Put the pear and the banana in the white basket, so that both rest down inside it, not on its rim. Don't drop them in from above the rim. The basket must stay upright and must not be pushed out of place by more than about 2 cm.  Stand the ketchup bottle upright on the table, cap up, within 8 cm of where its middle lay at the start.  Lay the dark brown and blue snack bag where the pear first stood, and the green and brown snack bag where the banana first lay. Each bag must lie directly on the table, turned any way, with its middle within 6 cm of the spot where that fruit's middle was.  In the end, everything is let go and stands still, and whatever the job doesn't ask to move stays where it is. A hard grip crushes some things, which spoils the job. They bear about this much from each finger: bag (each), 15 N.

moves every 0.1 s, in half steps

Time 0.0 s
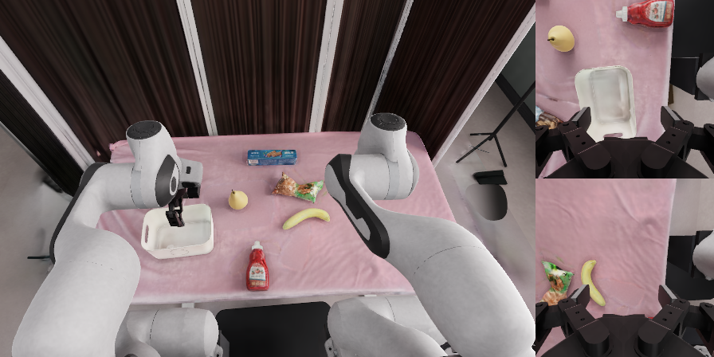C555 R555701364499600499503499400085e560614247 L431698361500600498503498400085e436613244

R519500496 L521512507502498500477
R539500493 L542524514502498500477
R554500490 L559534518504496501480
R552500490 L556532522504496501490
R547500491 L553530519504496499500
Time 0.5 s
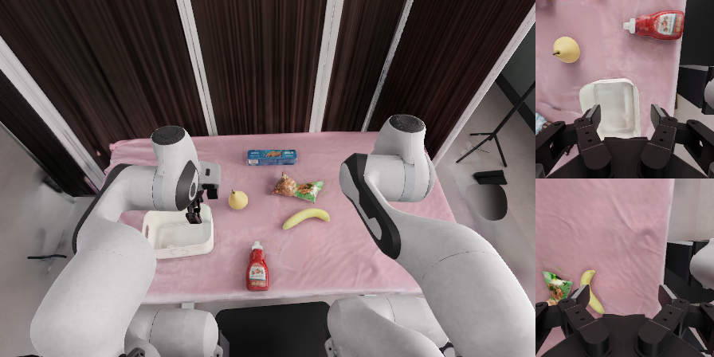C555 R566701363499600499503499400085e559615246 L443704364499600501506501400062e436611248

R546500490 L555530519502496499500
R526500494 L555532519504496501500
R507500498 L557532520
L557532520504496501500
L554532521504494499500
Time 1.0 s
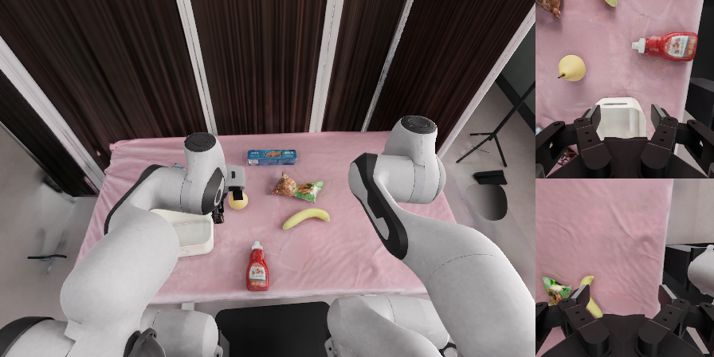C555 R570701362499600499503499400085e559615245 L457713369499600504509504401062e437609256

L554530521504496499500
L557530518502496500500
L557530520504496501500
L557532520504496501500
L553532519
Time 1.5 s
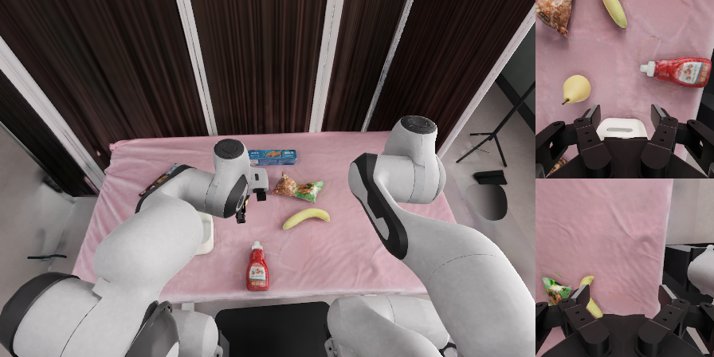C555 R570701362499600499503499400085e559615245 L472721373498600507513507401062e440607267

L555530519504496501500
L556530524504496501500
L554532521504496501500
L553532521504496501500
L553530521504496501500
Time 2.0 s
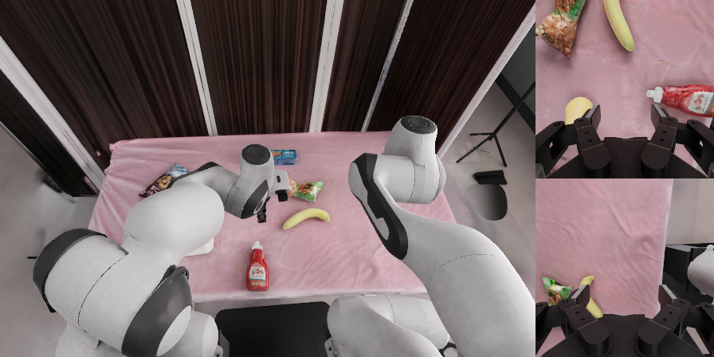C555 R570701362499600499503499400085e559615245 L486728378498599510516510402062e443606281

L555530519504496501500
L556530524504496501500
L554532523504496501500
L553532521504496501500
L554530521504496501500
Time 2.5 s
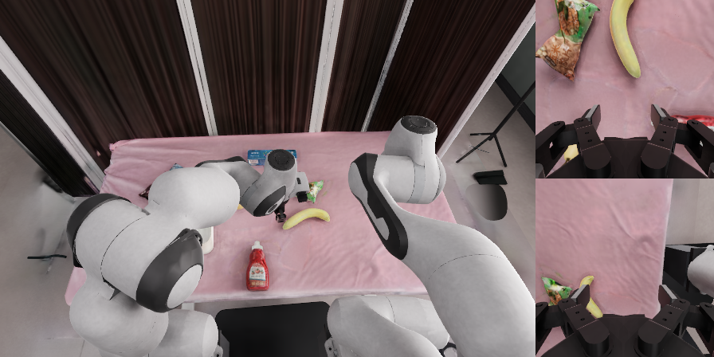C555 R570701362499600499503499400085e559615245 L501736383497599513520514403062e445609297

L555530519504496501500
L557532520504496501500
L555532519504496501500
L554532521504496501500
L554530523504496501500
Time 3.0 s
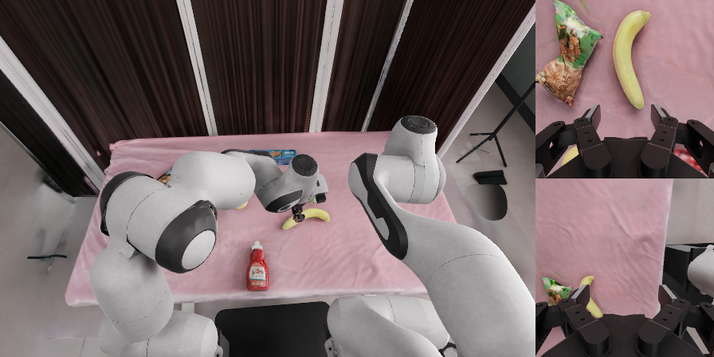C555 R570701362499600499503499400085e559615245 L515744388496599516523517404062e449615312

L532518514
L526516512501498502500
L524514512504496501500
L536520513
L523516508
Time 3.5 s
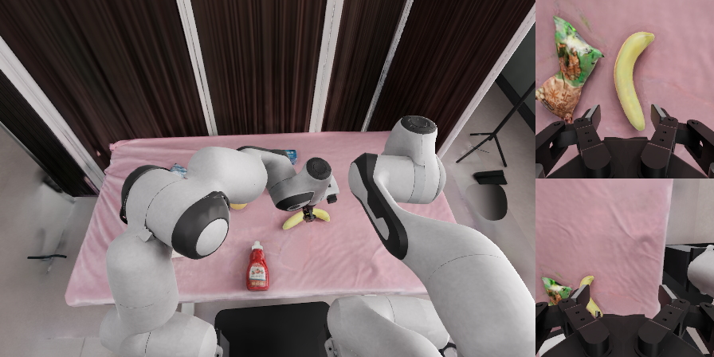C555 R570701362499600499503499400085e559615245 L523749390495598518525519405062e453620319

L514508510
L513506507
L517512504501498502500
L513512505
L513508507
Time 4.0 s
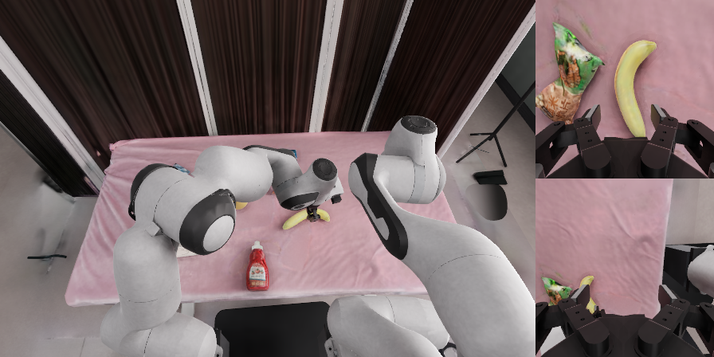C555 R570701362499600499503499400085e559615245 L527751392495598519526520405062e455622322

L513506507
L513508505
L507508504
L501504502
hold
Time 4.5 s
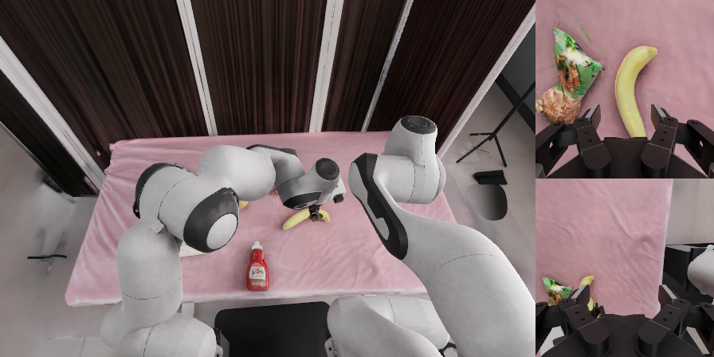C555 R570701362499600499503499400085e559615245 L529752392494598519526520405062e457624324

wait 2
L501516502502498500500
L501532506504496499500
L500554510
L496564516
L498558518
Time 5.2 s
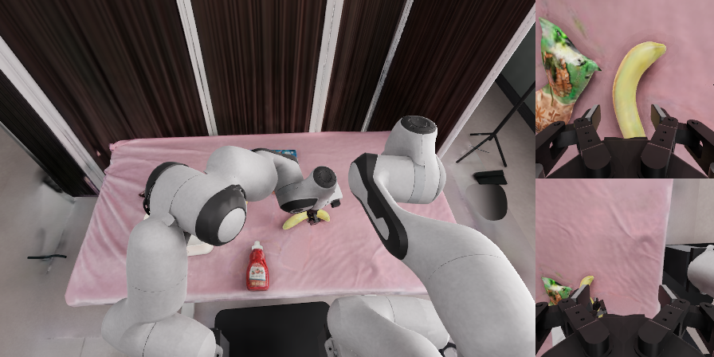C555 R570701362499600499503499400085e559615245 L527763394494598520528521406062e459629328

L501548515
L502534509
L501528506
L501514504500500500460
L501504502500500500460
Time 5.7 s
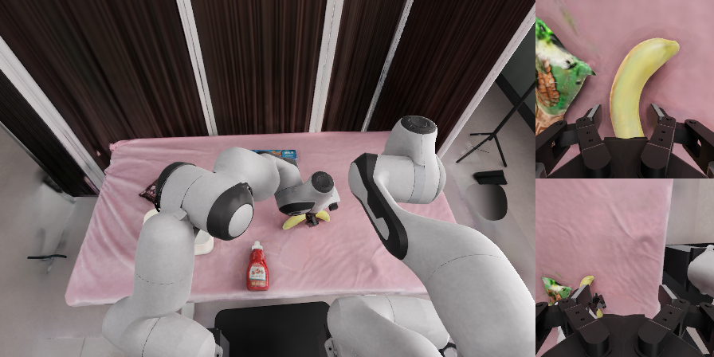C555 R570701362499600499503499400085e559615245 L528770396494598520527521406054e462634332

L502498500500500500460
L498502500500500500460
L498502500500500500460
L498502500500500500467
L494478499500500500469
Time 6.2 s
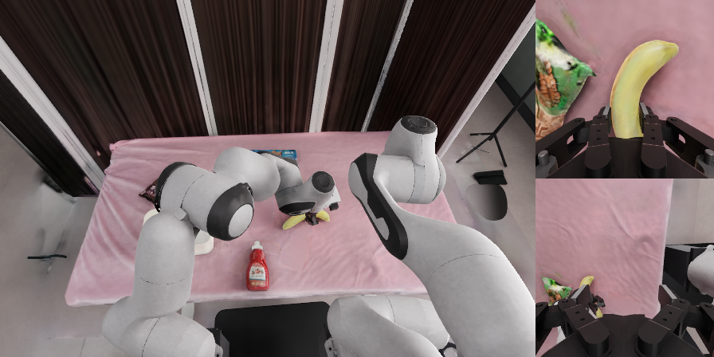C555 R570701362499600499503499400085e559615245 L528770396494598521527521406031e461632331

L490452498500500500469
L463426491498500500469
L440420483
L423422479
L427420478
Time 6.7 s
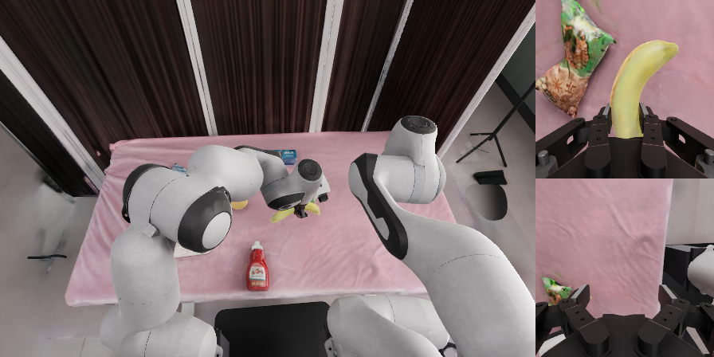C555 R570701362499600499503499400085e559615245 L515752394494598520528521406031e452620319

L433422478500504500490
L435428478
L441444482
L448456483
L450466484
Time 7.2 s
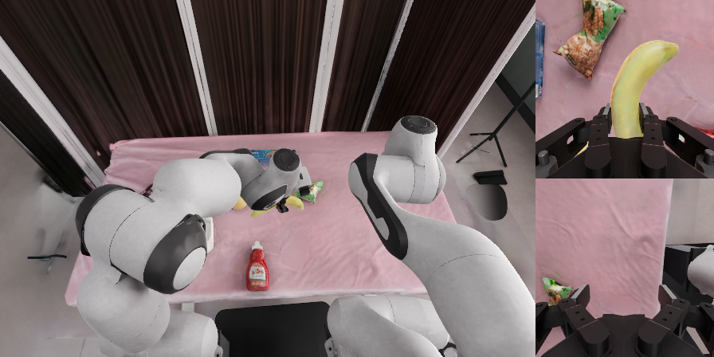C555 R570701362499600499503499400085e559615245 L499736390494598521527522406031e445610300

L448468483
L442470484
L440472483498502500490
L440480483
L440484485500504498490
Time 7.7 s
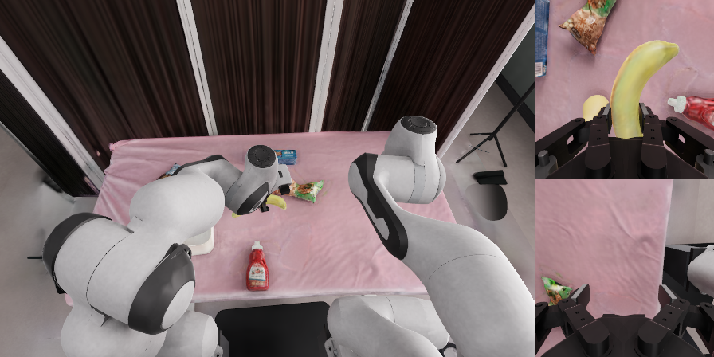C555 R570701362499600499503499400085e559615245 L483729387494598520526521406031e442607286

L438490483
L436494483
L436498484
L439500487
L440506485500502500490
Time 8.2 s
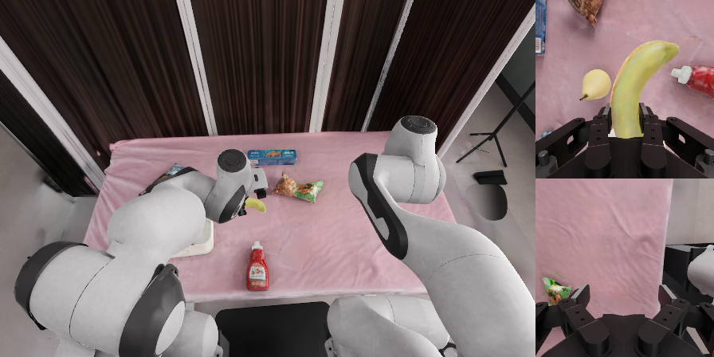C555 R570701362499600499503499400085e559615245 L466728383495598520525521405031e440606277

L440508485
L438510485
L437510487500504500490
L438512485
L439510487
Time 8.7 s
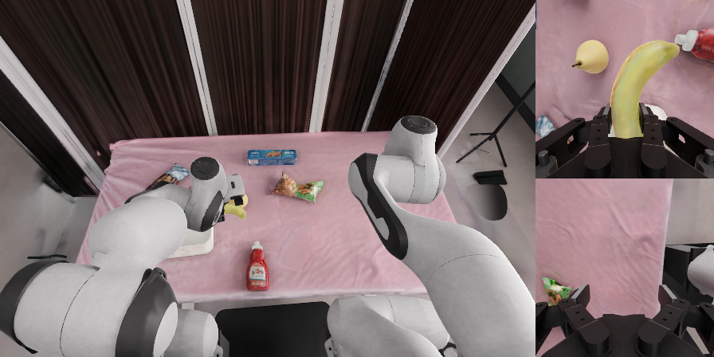C555 R570701362499600499503499400085e559615245 L449732380495598520523521405031e437606273

L437510487
L437510487
L438510485500504498490
L440510485
L437510487
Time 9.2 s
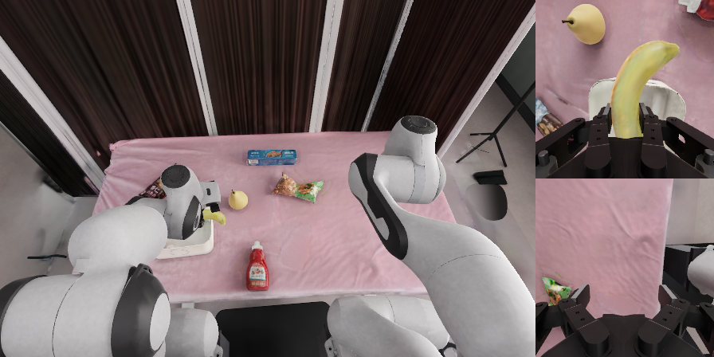C555 R570701362499600499503499400085e559615245 L433735376496598520522520405031e435606271

L439510487
L465506493
L471504493
L470506495
L459508492502502500490
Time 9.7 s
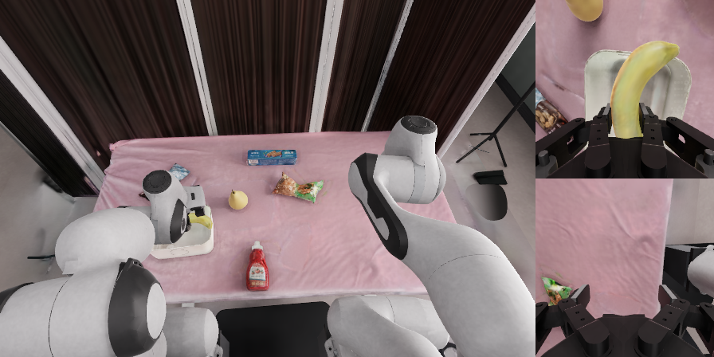C555 R570701362499600499503499400085e559615245 L422736374496598520522521405031e433606271

L474506496
L484504496
L484502498
L480504497
L484504498
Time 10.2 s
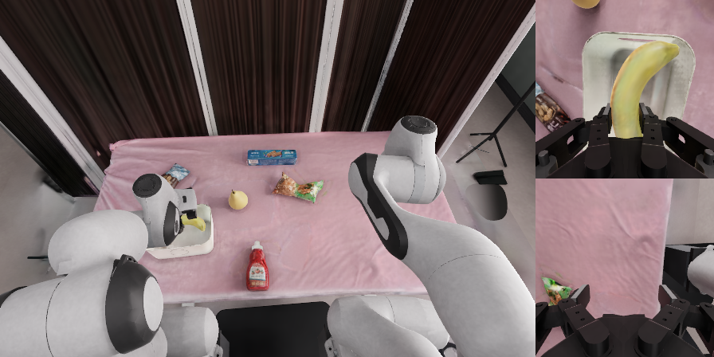C555 R570701362499600499503499400085e559615245 L417737373496598521522521405031e432606271

L486504497
L484502498
L484502498
L490502500
L496502499
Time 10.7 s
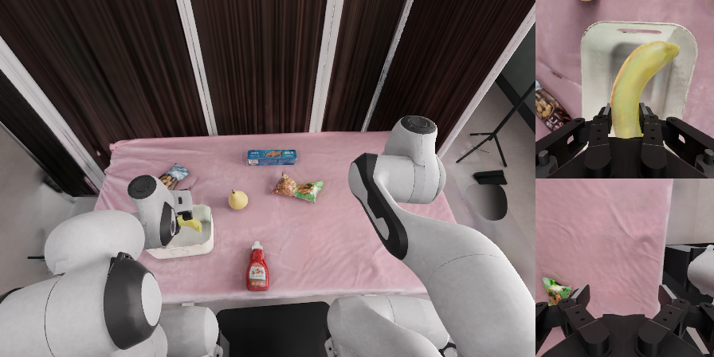C555 R570701362499600499503499400085e559615245 L414738372496598521522521405031e432606272

hold
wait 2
L497520512
L496540524
L496558526
L497558520
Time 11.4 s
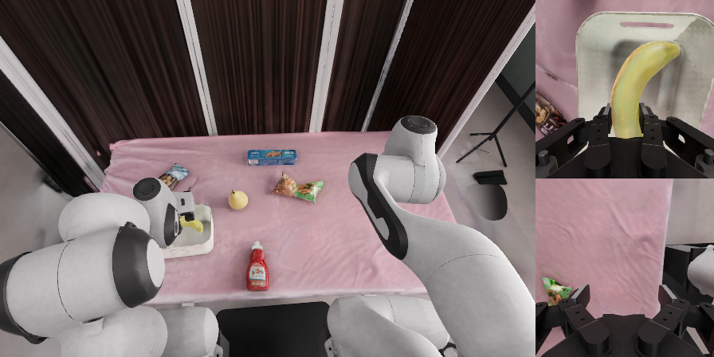C555 R570701362499600499503499400085e559615245 L413747375496598520521521405031e430606286

L500554510
L498556508
L500554508
L500546508
L501532506
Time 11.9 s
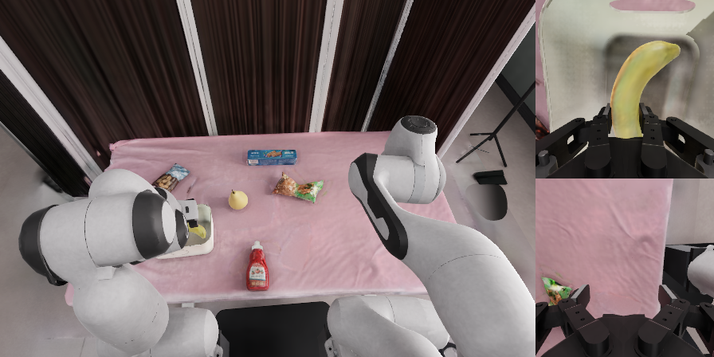C555 R570701362499600499503499400085e559615245 L413760377496598521521521405031e430610304

L499526506
L497522505
L501520504
L503516505
L501508502
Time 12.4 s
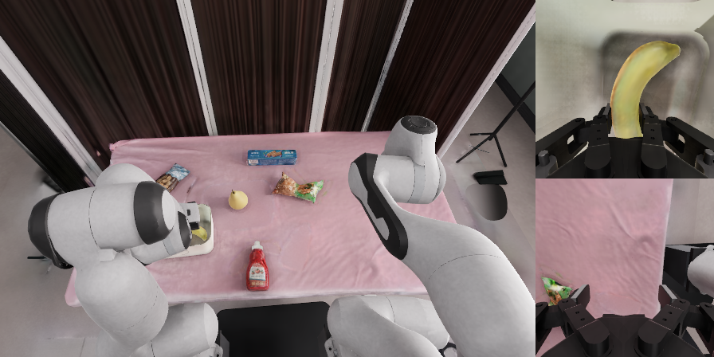C555 R570701362499600499503499400085e559615245 L413765377496598521521521405031e428613311

L500510502
L500512502
L499516504
L501510504
L501502502500500500516
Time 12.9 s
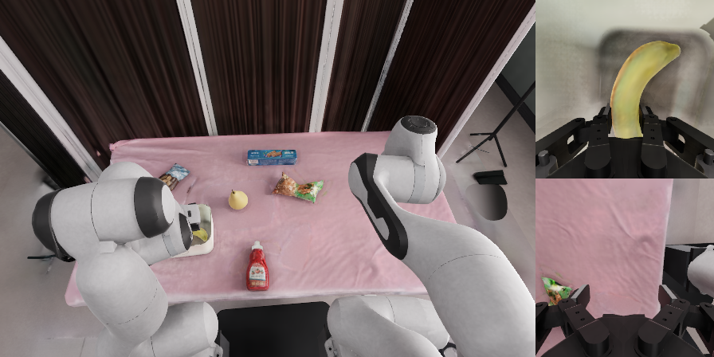C555 R570701362499600499503499400085e559615245 L413768378496598521521521405031e427615314

L500500500500498500516
L500500500500498500516
L502500500500500500510
hold
hold
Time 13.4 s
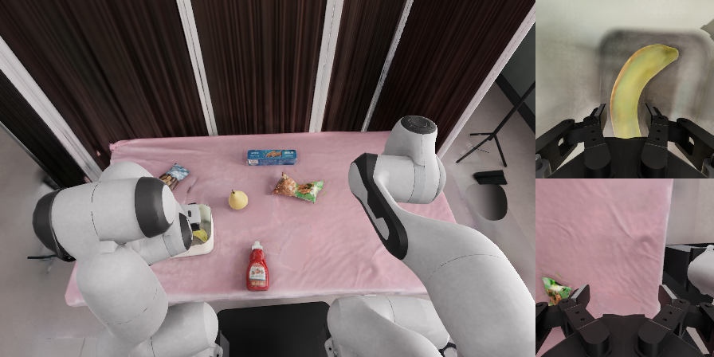C555 R570701362499600499503499400085e559615246 L413768378496598521522521405047e427614313

hold
R488514516500502500495 L500470498
R476528533500504500495 L501440494
R479526528 L502448492
R482520522500504500500 L502454490
R484512523 L498452491
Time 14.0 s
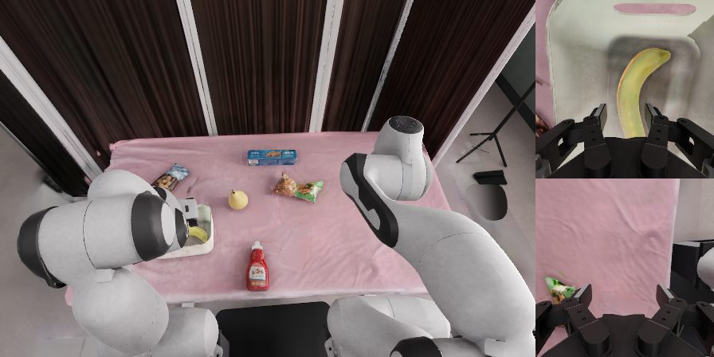C555 R566705367499600499500499400080e559612252 L413757377496598521521522405047e430609300

R476522529500504500500 L500426492
R482522522 L500448490
R484518523500504500500 L500460490496506499500
R481518526 L505454495496512501500
R476524531500504500500 L505432497496510499500
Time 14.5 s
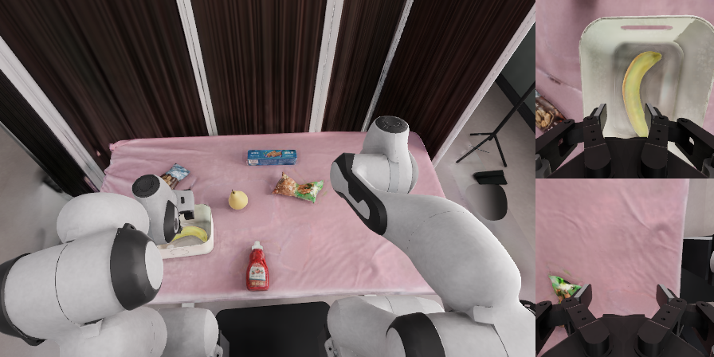C555 R561711373499600500497500400080e559609261 L414741376497598520517520403047e430606283

R470532538498506500500 L518458509494520499538e487500460
R469532544500506500500 L533496524490532498538e482502522
R464538547500506500500 L543512541489536495534
R466540545500506500500 L539506542491536496525
R466538545500506500500 L538504538491534496517
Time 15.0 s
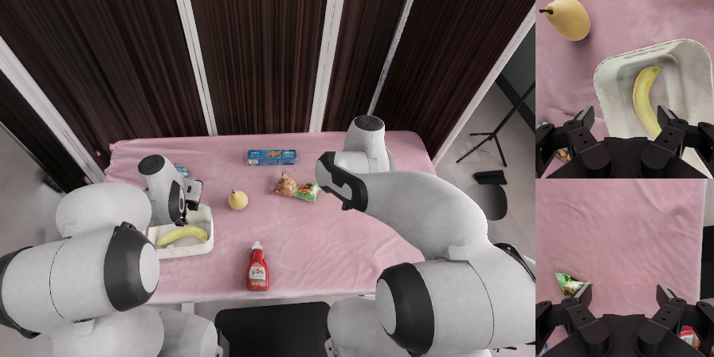C555 R553721384500600500492500400080e558606277 L424739384504599513487513402081e429606285

R464536545500506500500 L541506537491534496508
R464538545500506502500 L543506541489536495500
R466538547500508502500 L542506541491534496500
R468536548500508500500 L538506540490534498500
R466536545500506498500 L540506539491534496500
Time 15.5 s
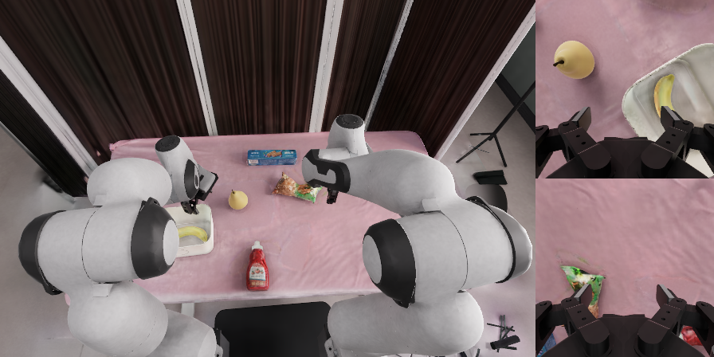C555 R544730395499600500486500401080e556607295 L435741394510599502455506411085e434609299

R464538545500506498500 L542504539489534495500
R466540545500506500500 L542504541491536496500
R468540548500506500500 L540506540490536498500
R468538548500506498500 L542506539490534498500
R468538546500506498500 L542506541490534498500
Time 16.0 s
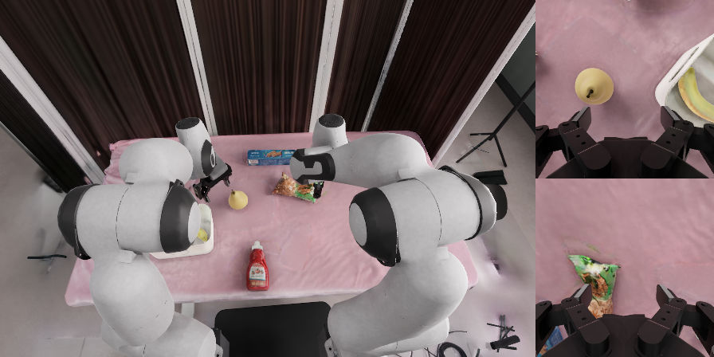C555 R536740407499600501480500402080e554611311 L447742405511599490427501431085e439614312

R466538545500506500500 L540504540491534496500
R468538546500506500500 L538504540489534495500
R468538546500506498500 L538504538488534497500
R479522528 L521502524494518499500
R484520523499504498500 L511502515496510499500
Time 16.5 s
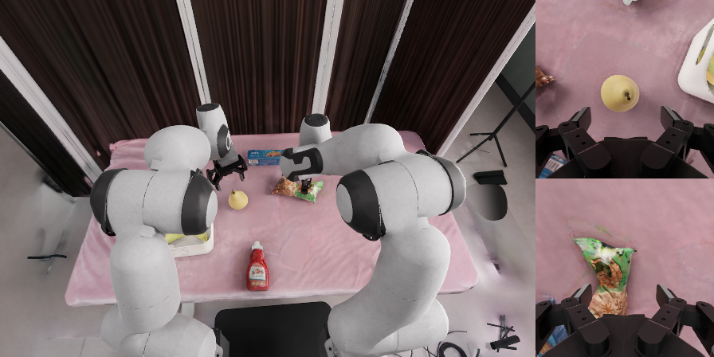C555 R528748416500600501476501403080e552617324 L457744413511597480412500452085e444620323

R486518523 L504500509496512499500
R481526528500504500500 L513500515496514499500
R487522519 L509502513498508501500
R495512513
R493508513 L492498498
